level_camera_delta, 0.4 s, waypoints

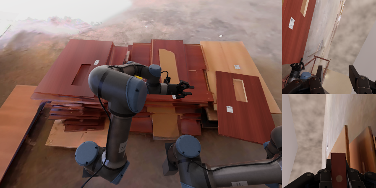R 945 1089 319, 59 10 80, 1 99 -13, 19. L 320 803 582, 99 14 4, 12 -95 30, 45. Camera 1201, -1 82 57, 100 2 0

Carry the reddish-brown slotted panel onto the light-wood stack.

R512546498507498500481 L500500500500500500499
